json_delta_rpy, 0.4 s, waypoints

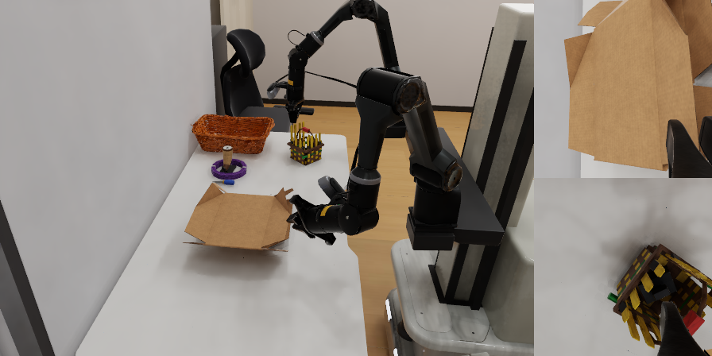R 337 -307 168, 2 -9 -100, -15 -98 9, 30. L 301 319 154, 60 -62 -51, -63 2 -77, 16. Camera 276 1183 758, 9 -87 -49, -99 -11 0

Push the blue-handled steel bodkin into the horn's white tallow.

{"right": {"position": {"x": 46.4, "y": 21.9, "z": -7.0}, "rotation": {"roll": -6.9, "pitch": 1.9, "yaw": 33.4}, "grip": 0.31}, "left": {"position": {"x": 0.0, "y": 0.1, "z": 0.0}, "grip": 0.17}}
